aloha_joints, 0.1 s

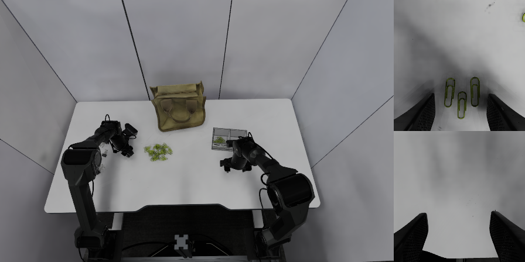R joints 18 98 -55 -1 52 19, 275 -213 89, 0 0 -100, 0 -100 0, 60. L joints -2 124 -80 0 50 39, 400 296 13, -1 0 -100, -65 -76 1, 48. Camera -92 -46 1030, 51 0 -86, -1 -100 0
[-0.027, 2.161, -1.402, 0.002, 0.873, 0.688, 0.48, 0.314, 1.710, -0.963, -0.012, 0.912, 0.324, 0.60]

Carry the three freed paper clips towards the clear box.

[-0.027, 2.160, -1.395, 0.002, 0.866, 0.688, 0.44, 0.314, 1.710, -0.963, -0.012, 0.912, 0.324, 0.61]
